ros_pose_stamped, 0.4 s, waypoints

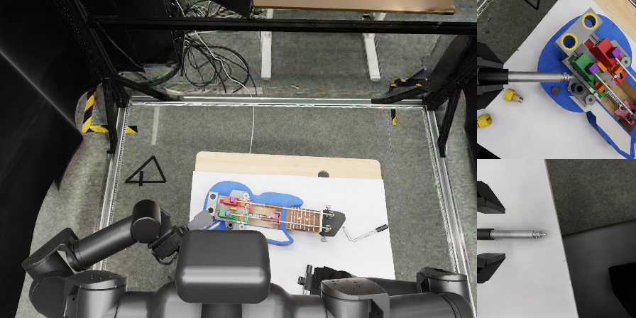R 83 -295 67, 3 -1 -100, 23 97 0, 50. L 207 123 183, 14 -20 -97, -79 -62 1, 20. Camera 59 -16 1364, 36 -1 -93, 3 -100 2
right_pose: {position: {x: 0.0829, y: -0.2948, z: 0.0674}, orientation: {x: 0.116, y: 0.993, z: -0.004, w: 0.017}}
right_gripper: {position: 0.0498}
left_pose: {position: {x: 0.2071, y: 0.1227, z: 0.1831}, orientation: {x: 0.893, y: -0.433, z: 0.108, w: 0.058}}
left_gripper: {position: 0.0200}

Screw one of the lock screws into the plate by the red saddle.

right_pose: {position: {x: 0.0828, y: -0.2948, z: 0.0674}, orientation: {x: 0.116, y: 0.993, z: -0.004, w: 0.017}}
right_gripper: {position: 0.0508}
left_pose: {position: {x: 0.3208, y: 0.1738, z: 0.1976}, orientation: {x: 0.769, y: -0.625, z: 0.100, w: 0.084}}
left_gripper: {position: 0.0000}
